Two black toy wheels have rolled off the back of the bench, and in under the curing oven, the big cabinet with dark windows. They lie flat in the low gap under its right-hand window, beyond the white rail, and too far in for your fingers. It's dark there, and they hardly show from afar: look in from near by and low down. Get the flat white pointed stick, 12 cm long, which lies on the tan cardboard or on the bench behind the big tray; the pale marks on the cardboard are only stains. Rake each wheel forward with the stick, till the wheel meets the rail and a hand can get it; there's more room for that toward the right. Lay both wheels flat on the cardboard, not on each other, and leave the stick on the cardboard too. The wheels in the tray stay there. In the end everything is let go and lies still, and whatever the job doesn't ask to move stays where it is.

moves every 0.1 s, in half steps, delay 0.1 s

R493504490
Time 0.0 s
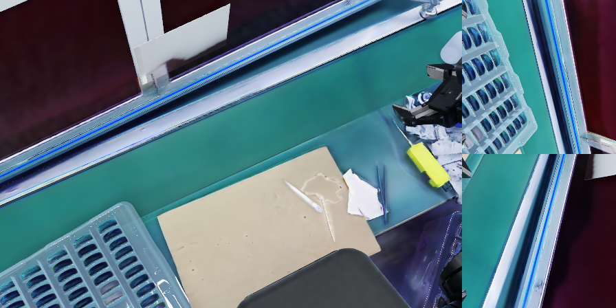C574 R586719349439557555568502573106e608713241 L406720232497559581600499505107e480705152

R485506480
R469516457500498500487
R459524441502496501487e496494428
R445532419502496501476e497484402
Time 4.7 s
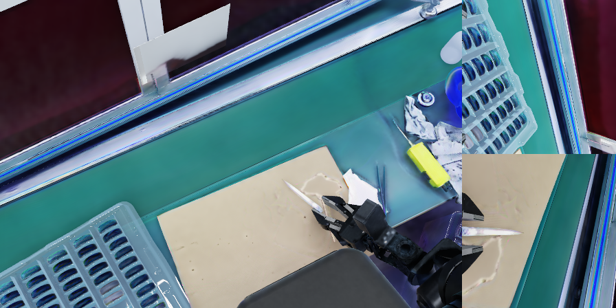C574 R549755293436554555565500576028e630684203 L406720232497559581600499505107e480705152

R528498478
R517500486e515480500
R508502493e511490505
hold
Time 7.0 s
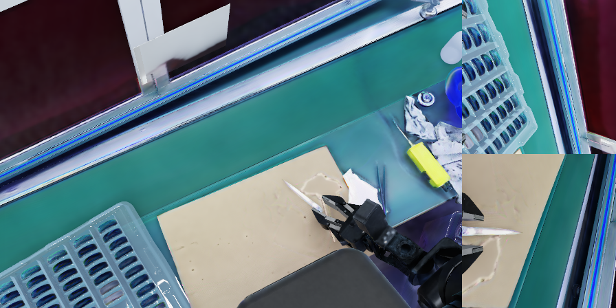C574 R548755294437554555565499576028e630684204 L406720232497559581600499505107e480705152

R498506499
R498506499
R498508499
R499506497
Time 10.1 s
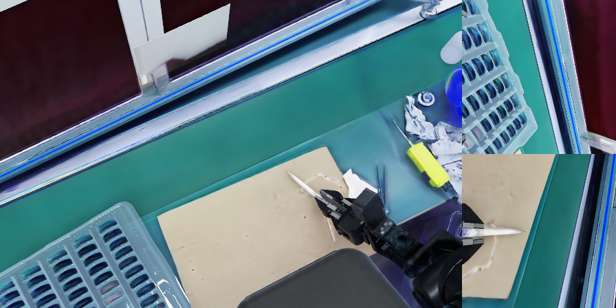C574 R549755301442556559572501570011e627689206 L406720232497559581600499505107e480705152

R503478647504536502490e445584567
R500478652505538503490e440582582
R502480653506538501490
R501480650506538501490
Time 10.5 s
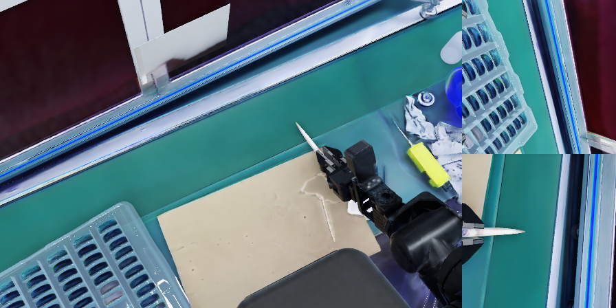C574 R552755327461558571587500548011e615704218 L406720232497559581600499505107e480705152

R501478650505538503490
R501478650503538503490e428544619
R500482643503534503490e443526619
R501486635504528500490
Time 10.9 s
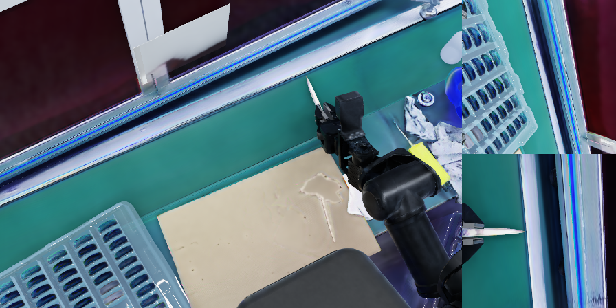C574 R554756354482559578597500523011e600715237 L406720232497559581600499505107e480705152

R498498605504518500490
R494504581504512502490
R496506551504506502490e507492552
R496500533e524490538
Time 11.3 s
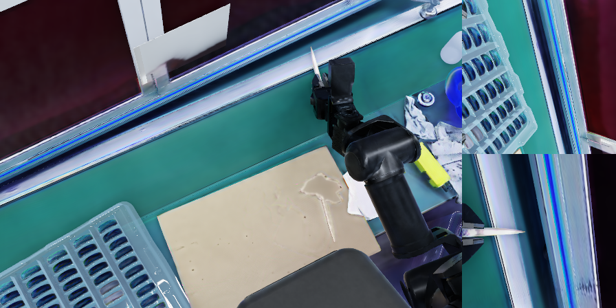C574 R553758372491559580599500511011e592716252 L406720232497559581600499505107e480705152

R504496520
R501492512
R498488508
R501490507
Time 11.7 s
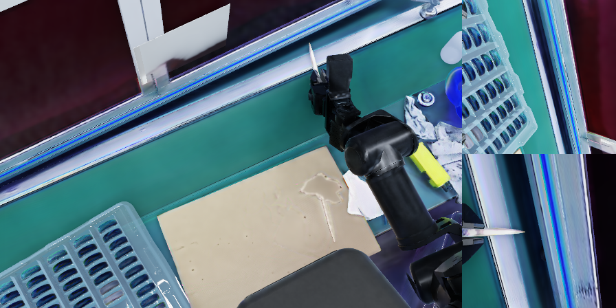C574 R553759374491559581599500511011e594715256 L406720232497559581600499505107e480705152

R499488506
R499488506
R499492506
R500496504
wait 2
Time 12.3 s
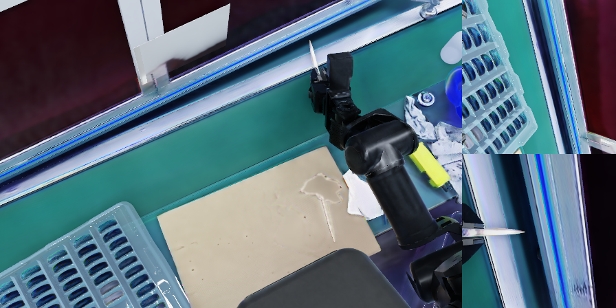C574 R553758375491558581599500511011e594715257 L406720232497559581600499505107e480705152

hold
R499500513
R495502524
R492502545502502501490
R491502558504504500490e492486556
R489504561e494482561
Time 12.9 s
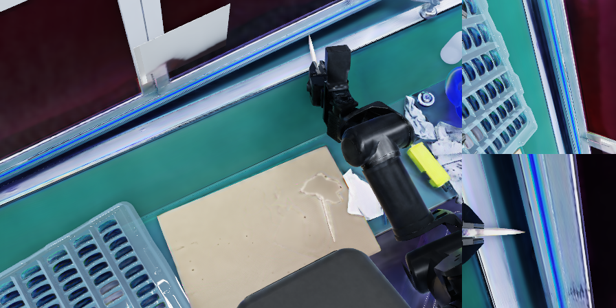C574 R553759381492557582600500509011e592714262 L406720232497559581600499505107e480705152

R493506558
R495506555
R497506554
R515502544500504500490
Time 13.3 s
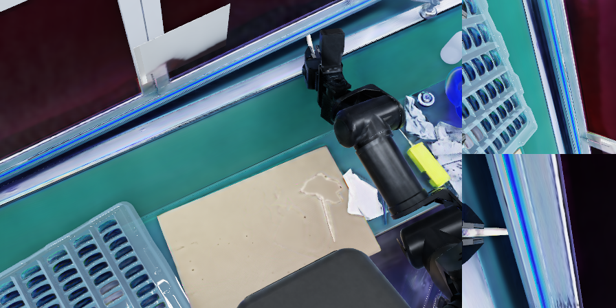C574 R551761392493557582600500509011e590711272 L406720232497559581600499505107e480705152

R531498538500508500490
R549496532497522505490e500488524
R562494529496536509490e493490521
R561492526500548515490
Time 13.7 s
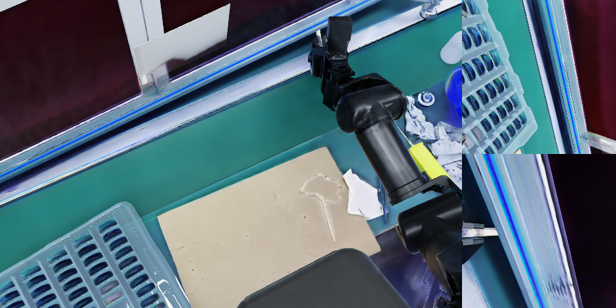C574 R559761399501558582600502497011e587709278 L406720232497559581600499505107e480705152

R551494523501556522490
R538502509500544520490
R539500502501530516490
R537502495500516509490e519500498
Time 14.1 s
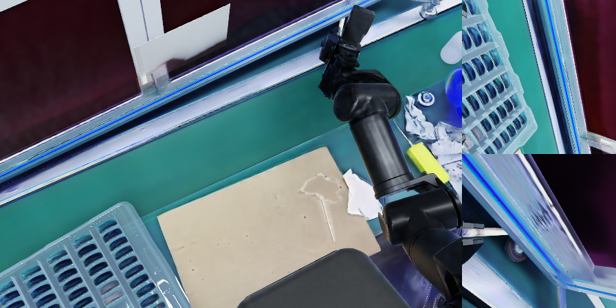C574 R570760403521558578593513465011e582708280 L406720232497559581600499505107e480705152

R530504492501506503490e533502495
R520504494
R507506494
R499504497
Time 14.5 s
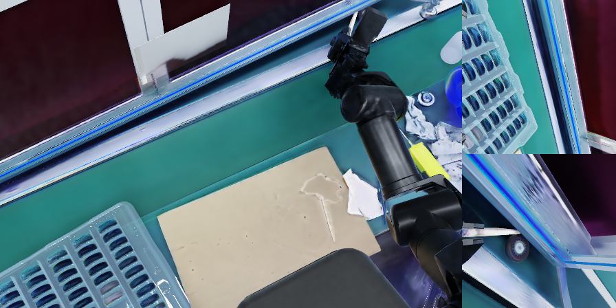C574 R575760402524558578590516460011e585708279 L406720232497559581600499505107e480705152

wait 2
R505502498
R509502495
R518500495
R524500496
R518500495e529498500
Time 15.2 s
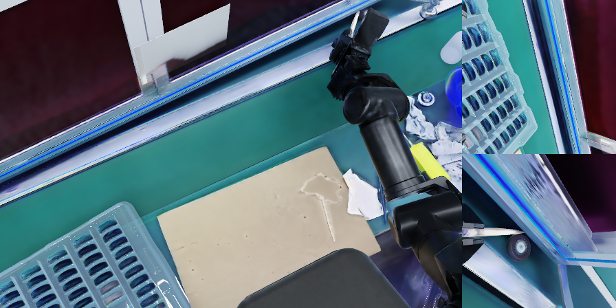C574 R577760402523558578591516461011e586709279 L406720232497559581600499505107e480705152

R507498494e526496501
R491494482
R478490468
R460490448498496499490
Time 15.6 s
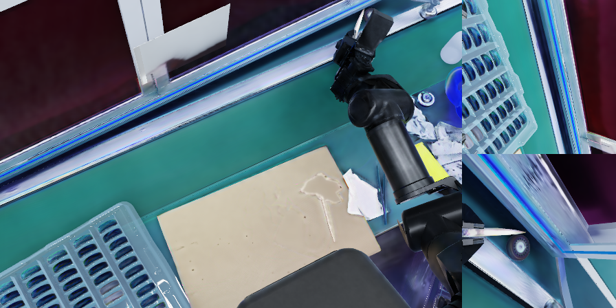C574 R577759399524558578590516460011e590709277 L406720232497559581600499505107e480705152

R446492435498494499490
R429496434499488497490
R416502435499484497490e508512464
R410502437500484496490e507510470
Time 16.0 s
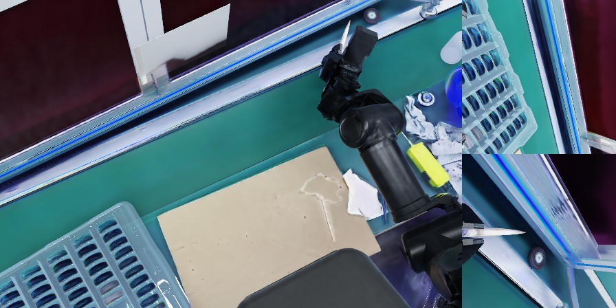C574 R566757388521558579593514465011e591713268 L406720232497559581600499505107e480705152

R411500439499484493490
R413498440499484493490
R409498440500482496490
R410502443500484496490
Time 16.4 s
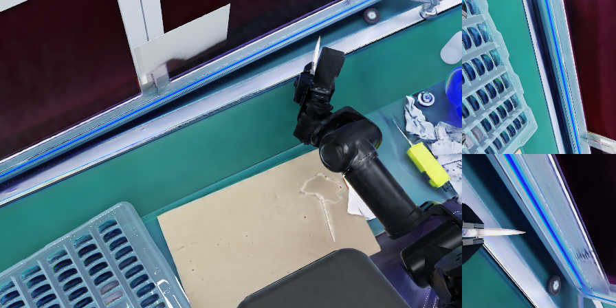C574 R548756376515557581596510475011e590714263 L406720232497559581600499505107e480705152

R413502444500486496490
R413504449499484497490e494500504
R417506455499486497490e495498511
R425502463501486494490
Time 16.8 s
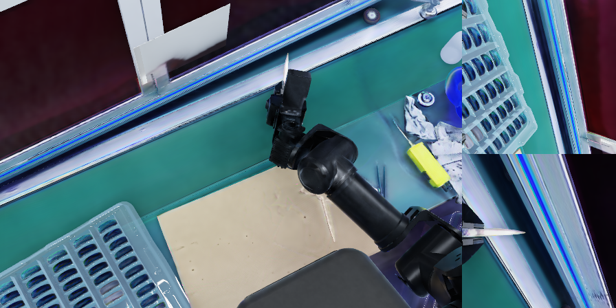C574 R531757365508557581599507485011e587715261 L406720232497559581600499505107e480705152

R422500464501486494490
R419502460502486496490
R417502460502486496490
R419504460500486496490e476496520
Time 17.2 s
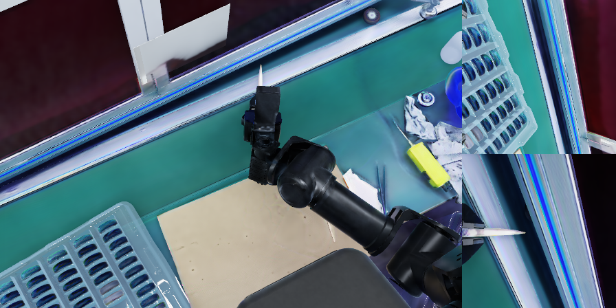C574 R516758357503556583600503495011e583715262 L406720232497559581600499505107e480705152

R421502461499488497490e477494525
R443496476502490496490
R459498483501492498490
R477498494
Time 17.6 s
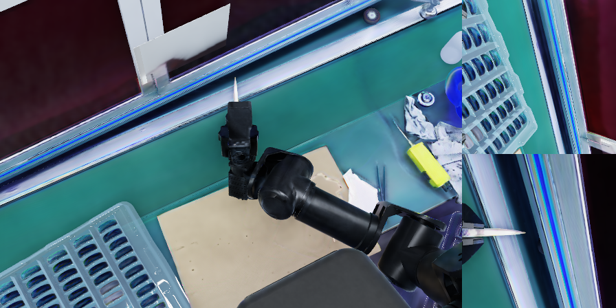C574 R503759350498557582600500502011e579715264 L406720232497559581600499505107e480705152

R490498498e499496513
R497496501e503496512
R500496504
R500498504
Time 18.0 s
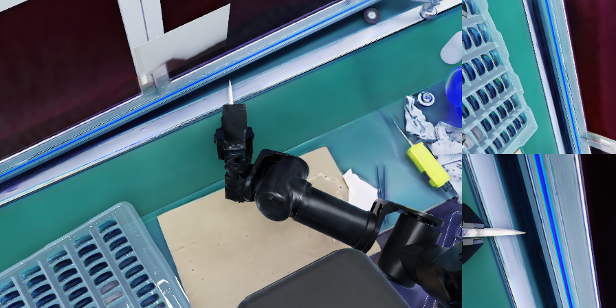C574 R501759349497557582600500504011e578714266 L406720232497559581600499505107e480705152

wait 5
R497500512
R494500523500504500490
R492500541500506500490
R489498552502506501490e475482546
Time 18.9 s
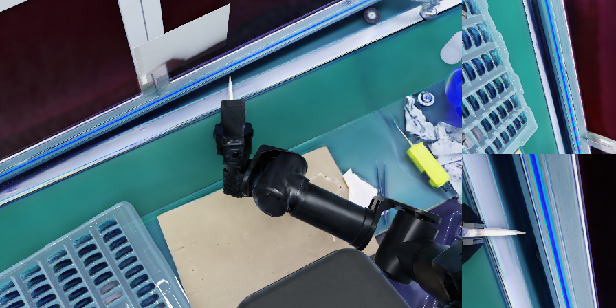C574 R501759352498557582600500503011e577713268 L406720232497559581600499505107e480705152

R493500558e481478551
R497502558
R502504554
R502506552
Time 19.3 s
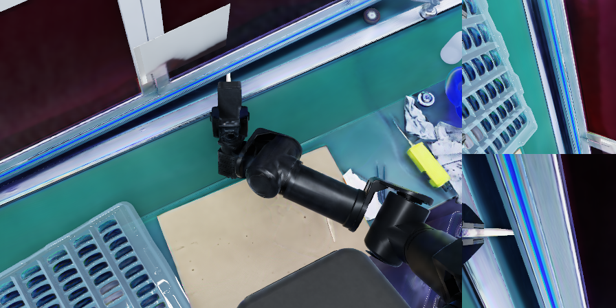C574 R500760363500556583600500501011e572710275 L406720232497559581600499505107e480705152

R515502544499504502490
R528500535499508502490e512486527
R544498529498524508490e508492517
R557494529500536513490
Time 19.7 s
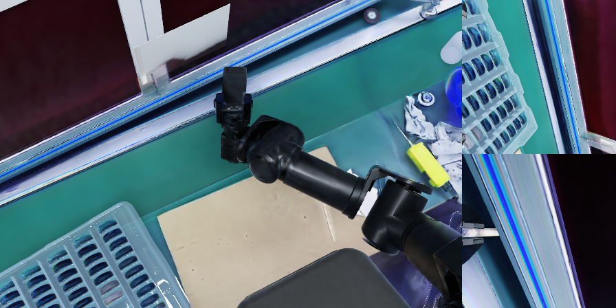C574 R504761371503557582600502495011e571708279 L406720232497559581600499505107e480705152

R549498518500544520490
R545504508498550519490
R531506499499534513490
R521502497498516508490e505496509
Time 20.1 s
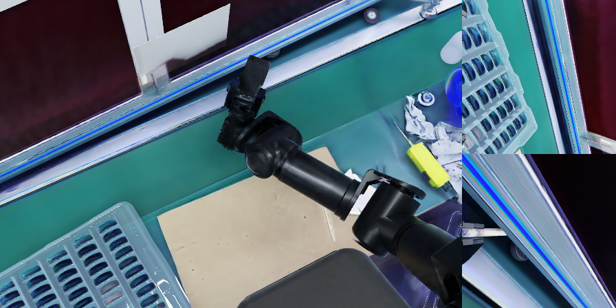C574 R514760375521558579593514465011e567707279 L406720232497559581600499505107e480705152

R514502498499506502490e515496511
R507496503
hold
hold
